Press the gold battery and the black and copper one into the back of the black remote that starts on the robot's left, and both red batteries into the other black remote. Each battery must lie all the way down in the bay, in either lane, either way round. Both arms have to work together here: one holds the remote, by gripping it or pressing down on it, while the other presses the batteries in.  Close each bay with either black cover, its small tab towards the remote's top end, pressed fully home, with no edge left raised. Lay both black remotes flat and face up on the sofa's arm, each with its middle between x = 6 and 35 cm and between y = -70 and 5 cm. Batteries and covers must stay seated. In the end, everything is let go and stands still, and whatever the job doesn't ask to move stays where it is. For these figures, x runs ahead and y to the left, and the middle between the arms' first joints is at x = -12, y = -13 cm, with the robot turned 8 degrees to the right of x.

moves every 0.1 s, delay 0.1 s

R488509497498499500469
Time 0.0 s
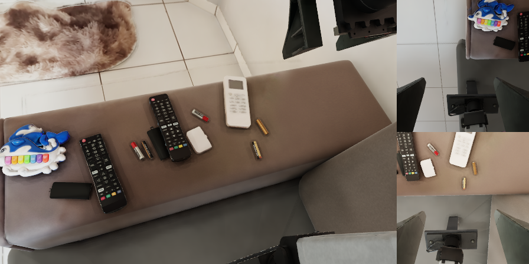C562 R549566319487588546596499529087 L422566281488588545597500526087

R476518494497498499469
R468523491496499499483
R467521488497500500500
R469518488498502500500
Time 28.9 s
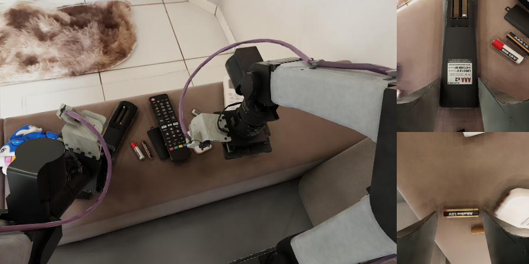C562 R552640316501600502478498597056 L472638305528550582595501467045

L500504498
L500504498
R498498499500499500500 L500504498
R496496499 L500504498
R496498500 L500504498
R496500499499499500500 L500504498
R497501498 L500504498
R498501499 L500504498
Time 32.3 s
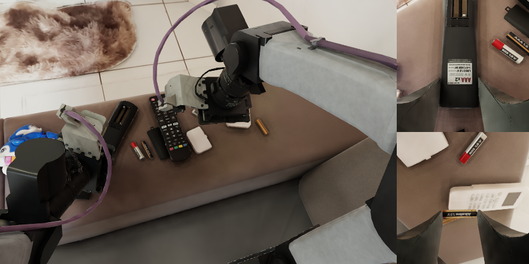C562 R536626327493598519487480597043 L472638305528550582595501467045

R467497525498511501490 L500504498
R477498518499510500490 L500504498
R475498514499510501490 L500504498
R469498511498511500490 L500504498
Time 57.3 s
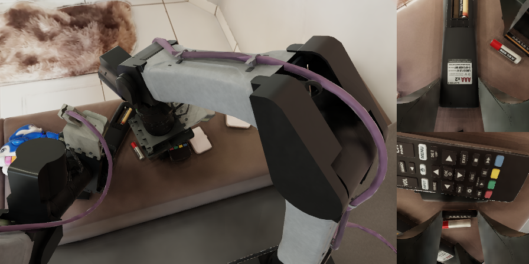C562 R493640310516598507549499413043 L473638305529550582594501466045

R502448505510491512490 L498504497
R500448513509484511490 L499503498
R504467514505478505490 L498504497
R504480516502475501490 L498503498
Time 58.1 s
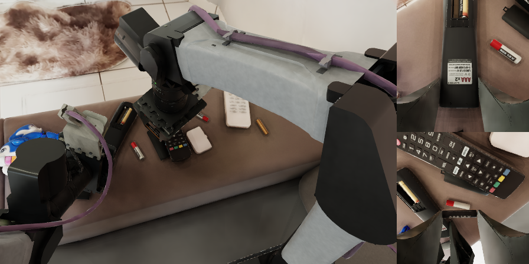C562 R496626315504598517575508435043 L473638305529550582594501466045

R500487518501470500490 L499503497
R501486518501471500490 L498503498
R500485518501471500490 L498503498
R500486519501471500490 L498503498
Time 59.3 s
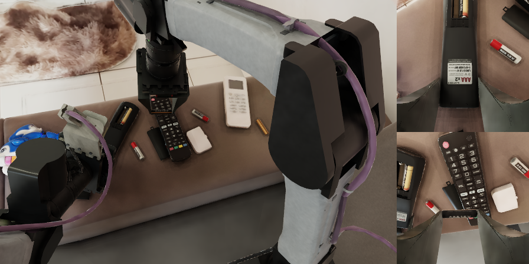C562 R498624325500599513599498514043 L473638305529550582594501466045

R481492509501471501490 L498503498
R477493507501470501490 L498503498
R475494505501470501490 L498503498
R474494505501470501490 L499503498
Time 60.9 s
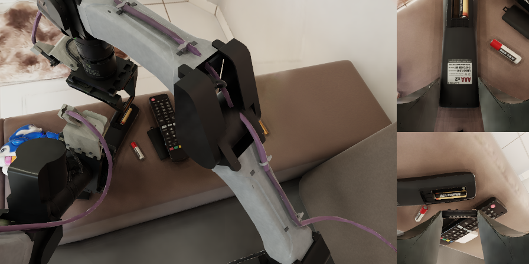C562 R479630329501600506536495593043 L473638305529550582594501466045

R489502495499496502490 L498503498
R489503495499496502490 L498503498
R489503495499497502490 L498503498
R489503495499497502490 L498503498
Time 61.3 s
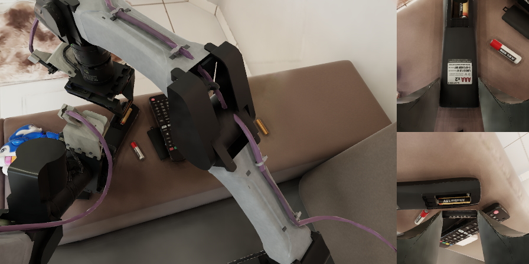C562 R479632328502600504533495594043 L473638305529550582594501466045

R489502496499497502490 L499503498
R490500497500498503490 L499503498
R490496499500499504490 L498503498
R491494499500499504490 L498503498
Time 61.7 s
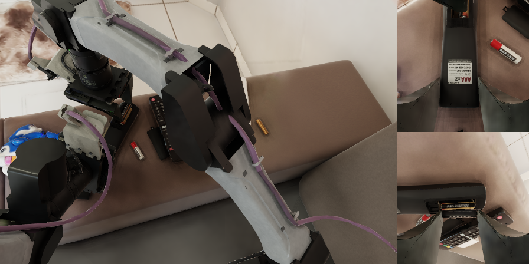C562 R478634327503600503531496595043 L473638305529550582594501466045

R491494499500499504490 L498503498
R491494499500499504490 L498503498
R492494499500499503490 L498503498
R494495499 L498503498
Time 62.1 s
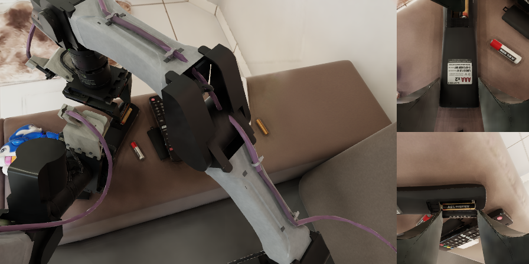C562 R477633327502600503531496595043 L473638305529550582594501466045

R497498499 L498503498
L499503498
L499503498
L498503498
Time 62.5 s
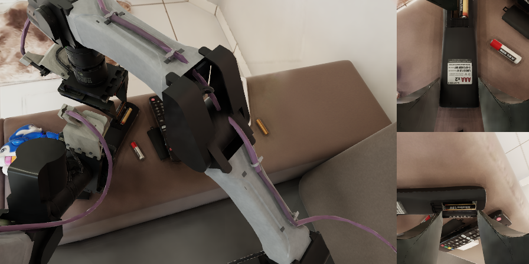C562 R475632327499600504530497595043 L473638305529550582594501466045

L498503498
L498503498
L498503498
R501502500 L498503498
R502506500 L498503498
R503507500 L498503498
R504508499498500498490 L498503498
R504508499 L499503497
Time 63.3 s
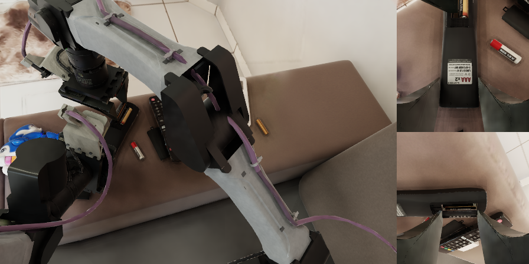C562 R476633327500600503530497595043 L473638305529550582594501466045

R503507500 L499503497
R502505500 L498503498
R503503500 L498503498
R503503500 L498503498
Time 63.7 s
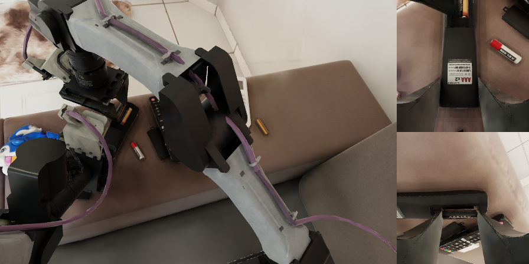C562 R476635327501600503530497595043 L473638305529550582594501466045

R503503499 L498503498
R503502499 L498503498
R503502499 L498503497
R503502499 L499503498
R503502499 L499503498
R502501500 L498503498
L498503498
L498503498
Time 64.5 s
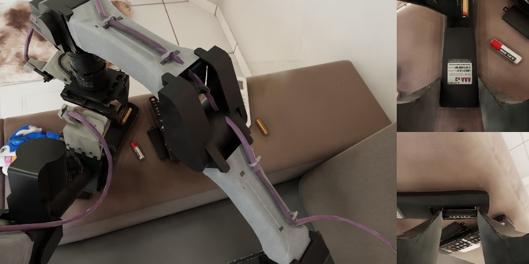C562 R476635327501600502530498595043 L473638305529550582594501466045

L498504497
R500500501 L498503498
R501500502500501499490 L498504497
L498503498
R499500502 L498503497
R498499503 L498503497
R498499503 L499503498
R499499503 L499503498
R499498502 L498503498
R499498502 L498503498
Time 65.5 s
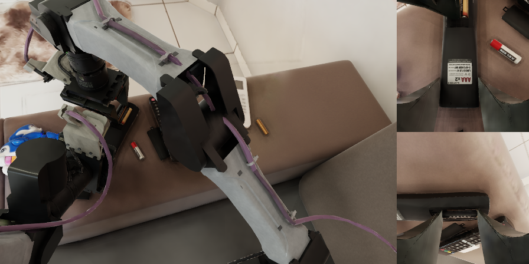C562 R476636327502600502530498595043 L473638305529550582594501466045

R500498502 L498503498
L498503498
L498503498
L498503498
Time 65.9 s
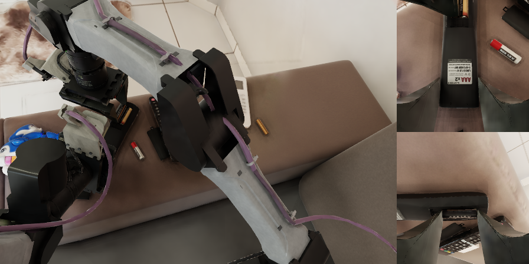C562 R475635327501600502530498595043 L473638305529550582594501466045

R501500500500500500514 L498503497
R500500500500500500506 L499503497
R499501498 L499503498
R497501497 L498504498
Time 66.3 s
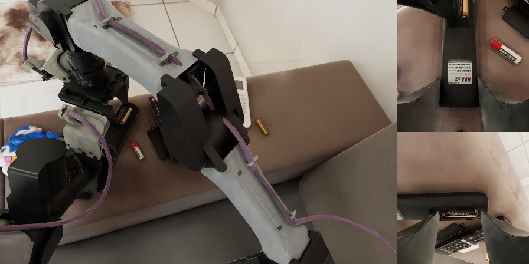C562 R475635327501600502530498595051 L473638305529550582594501466045

R497500495 L498503498
R497501495 L498503497
R497501495 L498503498
R498500493 L498503498
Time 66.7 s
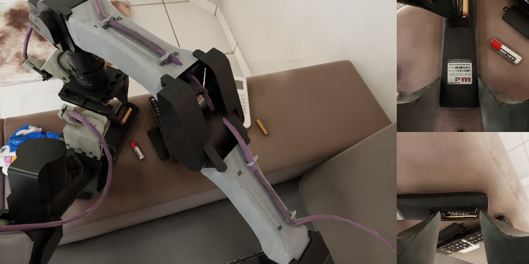C562 R475635327501600502530498595049 L473638305529550582594501466045

R498501493 L498503498
R498501493 L498503498
R501494496500499500506 L498503498
R504488499500500501506 L499503498
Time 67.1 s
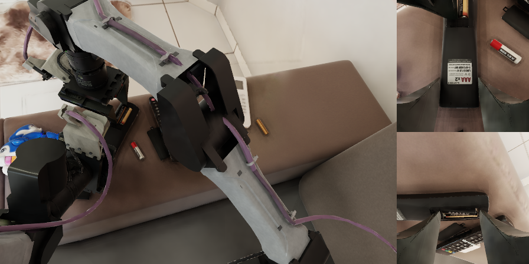C562 R475635327501600502531498595050 L473638305529550582594501466045

R504485500501500502500 L499503497
R502482501502499503500 L498503498
R503483501502507502460 L498503498
R504483502501516502460 L498503498
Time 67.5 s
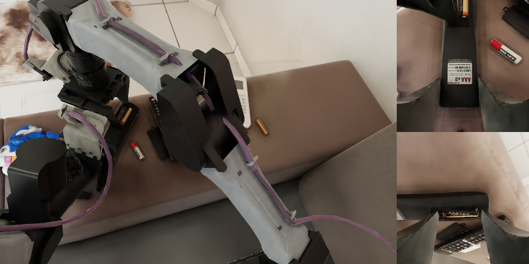C562 R476635327502600502531497595046 L473638305529550582594501466045

R503484503501524503473 L498503498
R496487498499528506494 L498503498
R494490499500529505500 L498503498
R496492500499530504500 L499503498
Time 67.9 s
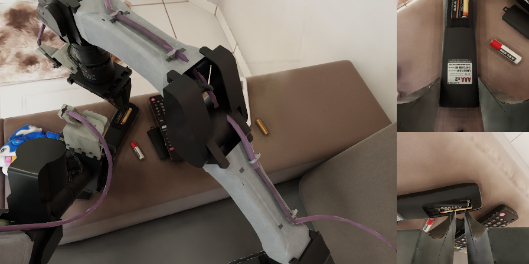C562 R478634329503600503547496588010 L473638305529550582594501466045

R498495503499531504500 L499503498
R500500503498531503500 L498503498
R499505501498522502500 L498503498
R497508499498514501500 L498503498
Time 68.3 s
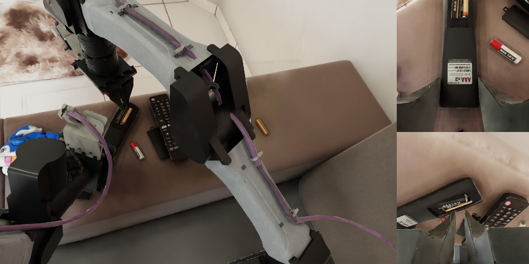C562 R477632329502600504572496569010 L473638305529550582594501466045

R497511498497507500500 L498503498
R497513498497504500500 L498503498
R496510499 L498503498
R497507499 L499503497
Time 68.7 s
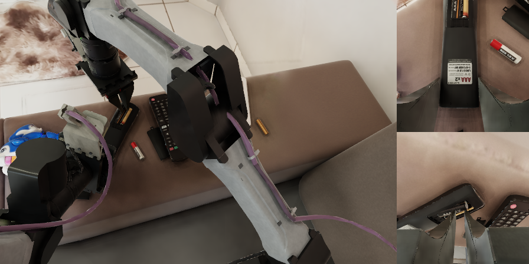C562 R477635329503600502578496563010 L473638305529550582594501466045

R498507499 L499503498
R498508498498501501500 L498503498
R500510496497501500500 L498503498
R501511496497501499500 L498503498
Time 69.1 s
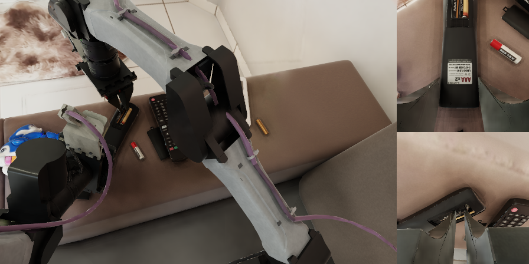C562 R476636330503600502578496562010 L473638305529550582594501466045

R501511496497501499500 L498503498
R501511496497501499500 L498503498
R501511496497501499500 L498503498
R501511496497501499500 L498503498
R501511496497501499500 L499503498
R501510496497500499500 L499503498
R501510496497500499500 L498503498
R501510496497500499500 L498503498
R501510496497500499500 L498502498499498500519
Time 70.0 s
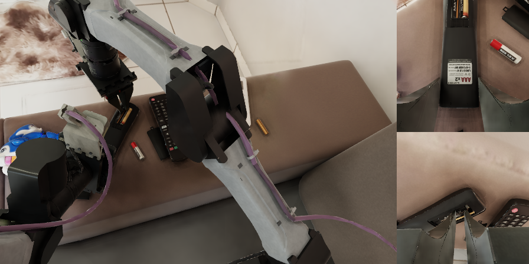C562 R476636330503600502578497562010 L473638305529550582594501466045

R501510496497500499500 L498502497499498500519
R502509496 L498492497502498499515
R501509496 L499481496505499499500
R502509496 L500467496510500498500
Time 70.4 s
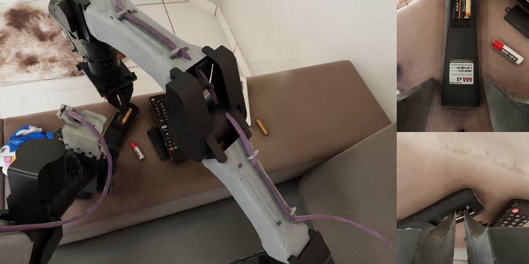C562 R476636330503600502578497562010 L472638305528550582595501468063

R501509496 L500454500515500497500
R500494495499499501500 L500449505515500497500
R498480494502498504500 L498454505512500498500
R496465493504497506500 L497459504509500498500
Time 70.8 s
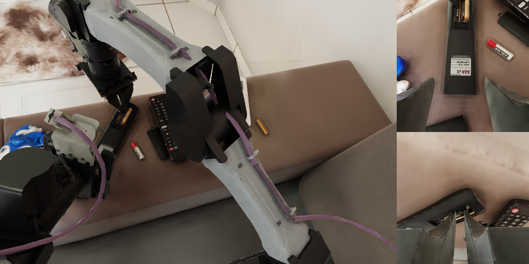C562 R476636330502600502578497562010 L472631301528546585595502468063

R497465493503497505500 L498465507508500498500
R489463496505492507536 L489464500509500498500
R481461496507486509536 L480462492509500498500
R475459496508482510520 L477459487511502499500
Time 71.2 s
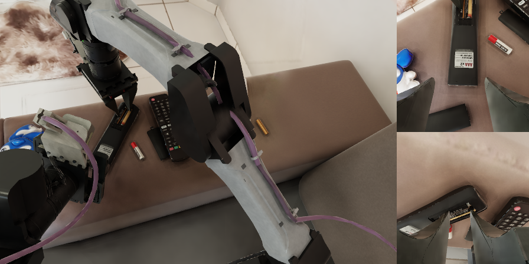C562 R477636328502600501578498563035 L468628298526547584596501470063

R471458495509480511500 L477463484509504498500
R470462496509479511500 L476466483507505498500
R473468495508479510500 L476465483507505498500
R478469498507484509500 L488466492509507499500
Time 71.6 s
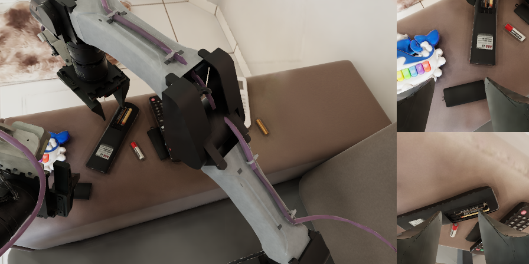C562 R471633326497600504566500575046 L457623290523548585597497476063

R478471494507484509500 L487459498509507498500
R477472490507482509500 L481454499507506496500
R477474484507480509500 L472445501508504496500
R483471485506484507500 L483446507512506499500
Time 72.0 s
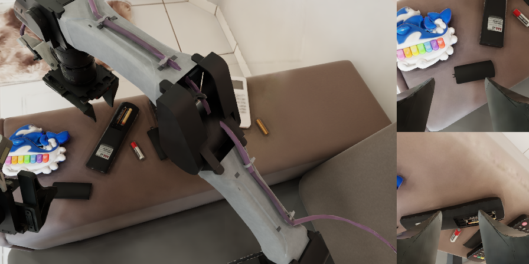C562 R466633324492600505556500583046 L449621284524553581597488479063

R484465480506483508500 L483448507510506499518
R484464476507483510500 L479451504505505497518
R483464468507480510500 L469447504504503497510
R486464474506484509500 L478451509509504500500
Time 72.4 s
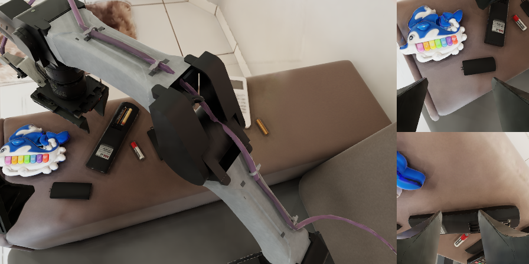C562 R463634318488599506543500590046 L441613282527555579596478483081

R488466470505484508500 L478452508509504501500
R490469467506484509500 L476453504506503499500
R491470459506483509500 L466449504505502499500
R490468466505485508500 L473455507508503502500
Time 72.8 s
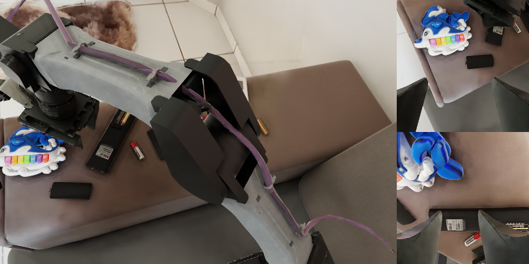C562 R461634308484599506530499595046 L433605281530558576594468487081

R490467466505485508500 L472456507508503503500
R491470465505485509500 L471455504505502500500
R492472461505485509500 L465454504505501500500
R491470466505486509500 L470459506507501503500
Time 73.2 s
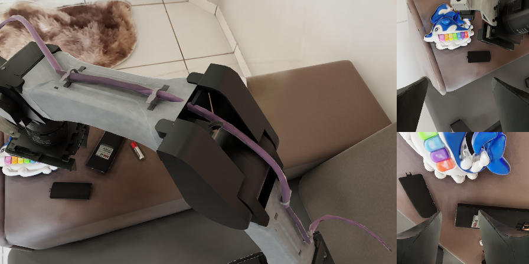C562 R459633296481598505517498598046 L425597279533560572591459492081

R492475476504489507500 L475463506507502504500
R494479485504492506500 L478465505507502504500
R495483488503493505500 L478467505507501504500
R495482489503493505500 L480469505507500504500
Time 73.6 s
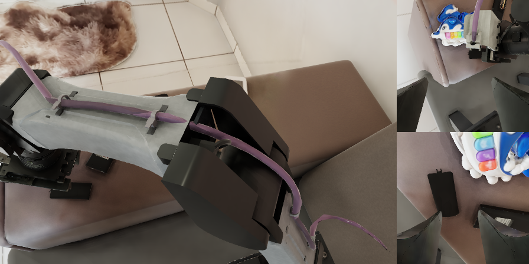C562 R459633289480598504509498600046 L418591278535562570589455495081

R493481490503494505500 L484471505507501504500
R493481492503494506500 L485473505507501504500
R494481492503494505500 L486475505507500505500
R495482492503494505500 L487476505507500505500
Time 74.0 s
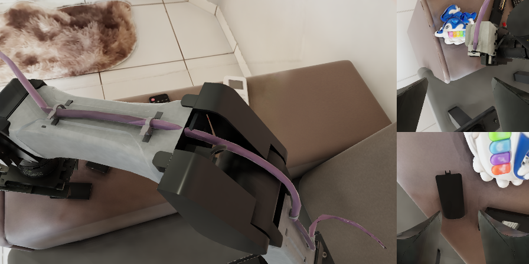C562 R458635287480598504506498600046 L414588278537562569588452497081

R495482492503495505500 L488476504507500504500
R495483492503495505500 L487477504507500504500
R494481495503495505500 L489479505507500505500
R494479497503496505500 L492480506508500506500
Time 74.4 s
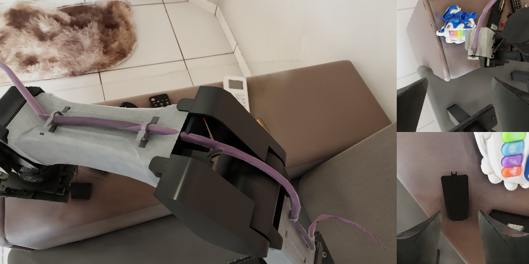C562 R458636285480598503504498600046 L411586278537563568587451498081

R495479498503496505500 L494481505508500506500
R494479498503496505500 L495481505508500506500
R495479498503496505500 L495481505508500506500
R495479498503496505500 L495481504507500505500
R495479498503497505500 L497483504507501505500
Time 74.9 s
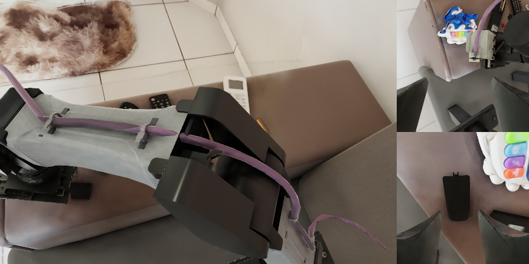C562 R458636285480598503503498600046 L411586278537563569587451498081

R496482499502498505500 L499487503506501504500
R498489501501499503500 L501491501504501502500
R500498501 L501493501
R501503501 L501495500
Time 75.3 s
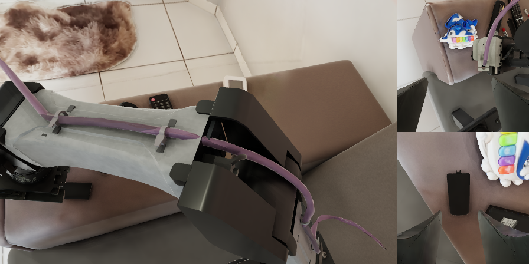C562 R457630284475597504500496600046 L410582279535560572589454495081

R501503501 L501498500
R501503501
R501503500
R501503500
R501503500
R500502501
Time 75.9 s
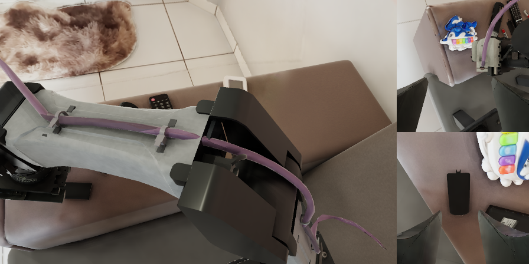C562 R457630284475597504500496600046 L410581279535559573589455494081

R500502501
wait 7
R499510499500500498500
R499517499499501496500
R499520500499501495500
R499521500499501495500
R497515501499501497500
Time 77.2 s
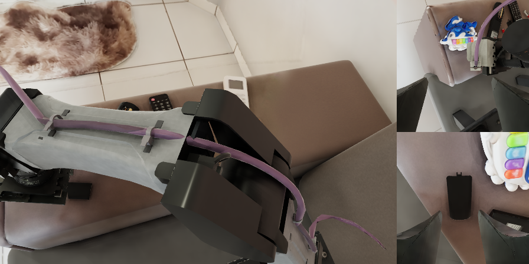C562 R458635284479598503500497600046 L410581279535559573589455494081

R495509502
R494508502500501499500
R494505502
R493505502
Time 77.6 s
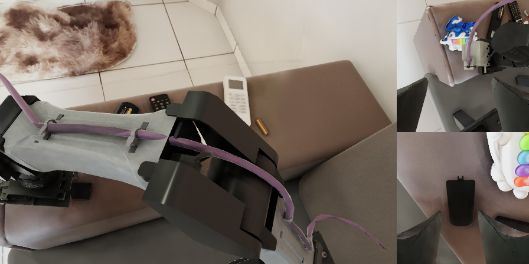C562 R458639284483598502500498600046 L410581279535559573589455494081

R493505502500501499500
R493507502
R495506502
R497503501
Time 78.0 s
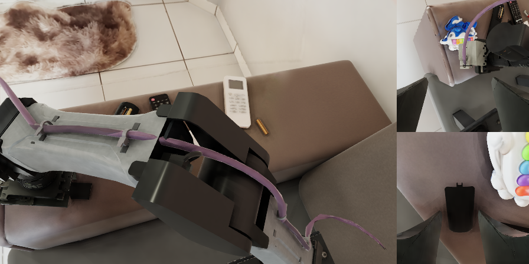C562 R457641284483599502500498600046 L410581279535559573589455494081

R496501501
R496501501
R496501501
R496501501
R497501501
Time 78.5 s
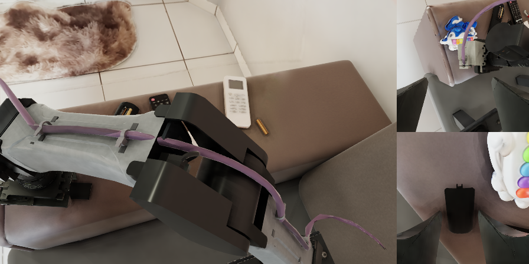C562 R457641284483599502500498600046 L410581279535559573589455494081

hold
hold
hold
hold
